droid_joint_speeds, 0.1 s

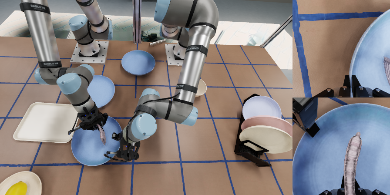R joints 91 -61 112 -161 -80 -28, 635 -177 49, 34 20 -92, 51 -86 0, 6. L joints -107 -139 -70 -56 70 -12, 686 -69 34, -4 -36 -93, -9 -93 36, 5. Camera 813 17 707, -50 6 -87, 2 100 6

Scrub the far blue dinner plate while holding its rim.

[-0.09, 0.00, -0.01, 0.03, 0.03, -0.09, 1.00, 0.00, 0.00, 0.00, 0.00, 0.00, 0.00, 1.00]
